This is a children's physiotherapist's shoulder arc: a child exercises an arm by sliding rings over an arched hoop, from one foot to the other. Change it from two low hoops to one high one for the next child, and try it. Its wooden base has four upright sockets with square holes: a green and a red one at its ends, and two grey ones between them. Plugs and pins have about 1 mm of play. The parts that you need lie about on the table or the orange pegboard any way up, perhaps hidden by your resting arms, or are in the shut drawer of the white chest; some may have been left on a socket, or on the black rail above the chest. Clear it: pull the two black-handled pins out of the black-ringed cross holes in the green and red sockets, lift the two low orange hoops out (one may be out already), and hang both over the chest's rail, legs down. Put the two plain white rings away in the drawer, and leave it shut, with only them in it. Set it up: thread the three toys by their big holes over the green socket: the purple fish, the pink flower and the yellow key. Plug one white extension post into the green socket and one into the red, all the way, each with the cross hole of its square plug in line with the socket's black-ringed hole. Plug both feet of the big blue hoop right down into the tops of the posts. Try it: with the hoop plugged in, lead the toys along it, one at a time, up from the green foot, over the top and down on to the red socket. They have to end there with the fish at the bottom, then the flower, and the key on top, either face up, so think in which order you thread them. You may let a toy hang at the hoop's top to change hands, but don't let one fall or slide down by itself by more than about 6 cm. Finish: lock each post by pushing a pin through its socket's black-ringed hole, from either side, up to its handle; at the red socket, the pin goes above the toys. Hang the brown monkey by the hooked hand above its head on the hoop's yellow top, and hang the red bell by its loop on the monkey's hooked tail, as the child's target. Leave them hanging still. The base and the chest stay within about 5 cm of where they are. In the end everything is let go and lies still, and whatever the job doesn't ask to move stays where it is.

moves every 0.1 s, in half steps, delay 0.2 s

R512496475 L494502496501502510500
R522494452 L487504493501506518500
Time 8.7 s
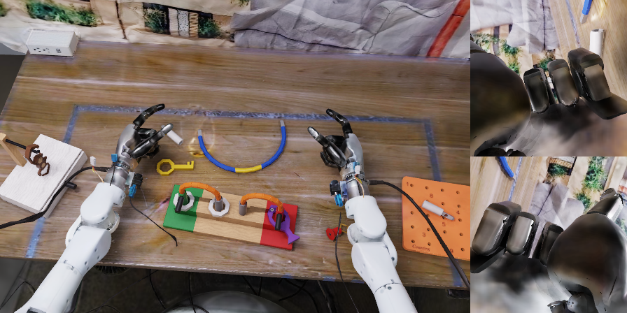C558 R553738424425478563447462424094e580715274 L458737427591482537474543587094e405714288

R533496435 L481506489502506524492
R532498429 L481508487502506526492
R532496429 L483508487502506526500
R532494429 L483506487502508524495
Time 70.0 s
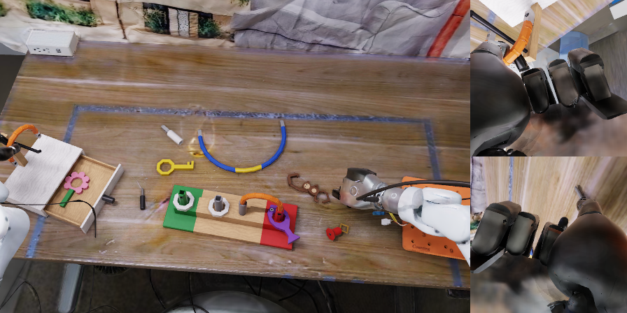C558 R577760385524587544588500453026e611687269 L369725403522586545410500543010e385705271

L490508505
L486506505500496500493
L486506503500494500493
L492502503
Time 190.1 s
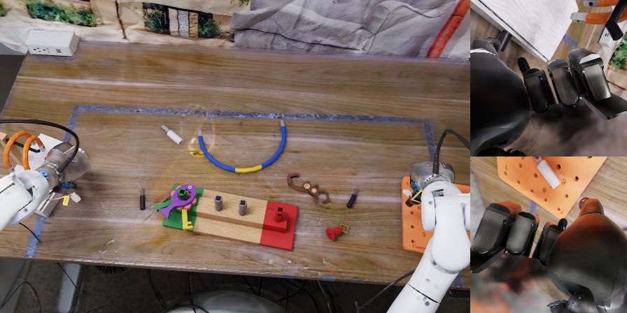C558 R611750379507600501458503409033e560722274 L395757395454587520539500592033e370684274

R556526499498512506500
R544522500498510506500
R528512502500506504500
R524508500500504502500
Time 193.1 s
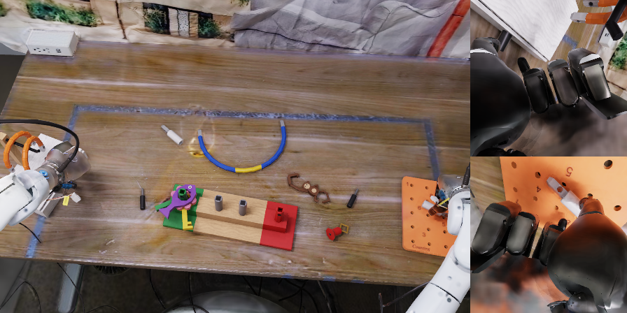C558 R628765380500600500447500415033e567719276 L395757395454587520539500592033e370684274

R496520498
R496520498
R494516498
R496514498
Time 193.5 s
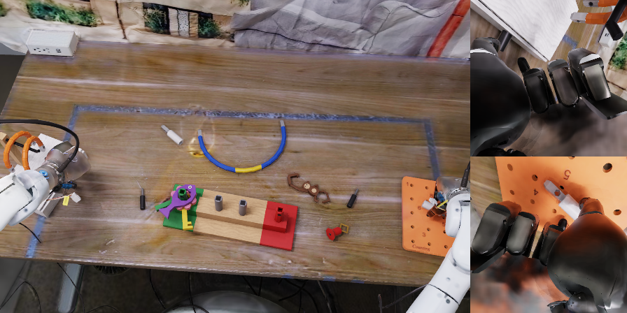C558 R629768380500600500447501415033e567720275 L395757395454587520539500592033e370684274

R496510500
R496508498
R500500500500500500500
hold
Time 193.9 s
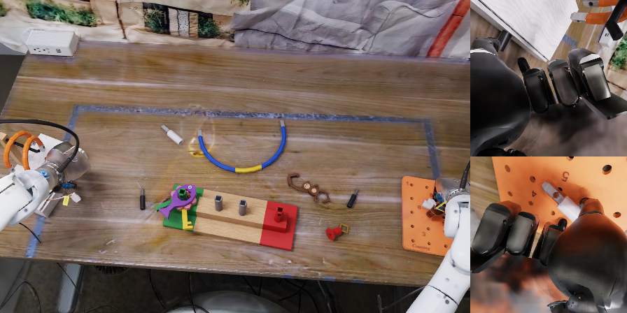C558 R629768380500600501447501416033e567720275 L395757395454587520539500592033e370684274

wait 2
R498502500500500500465
R498502500500500500465
R500502500500500500487
R500502500500500500487
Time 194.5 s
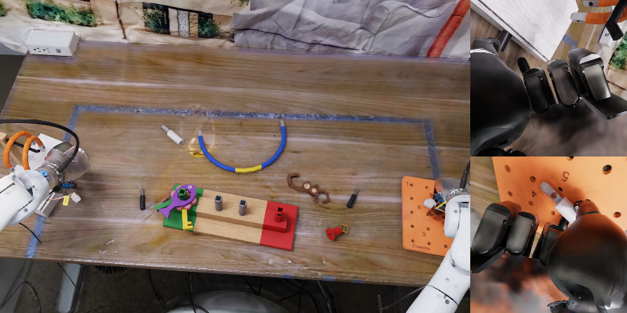C558 R629768380500600501446501416016e567720275 L395757395454587520539500592033e370684274

R500502498500500500487
R498500498
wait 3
R498480500
R498458500
R494422502
R494396504
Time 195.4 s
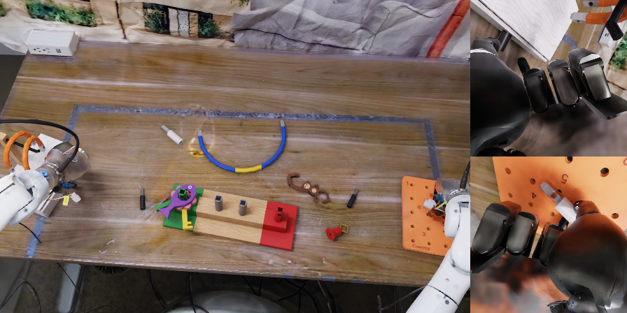C558 R628766379500600500446500416016e567720276 L395757395454587520539500592033e370684274

R493378507
R491370507
R486370505e526484524
R482372505e577476488
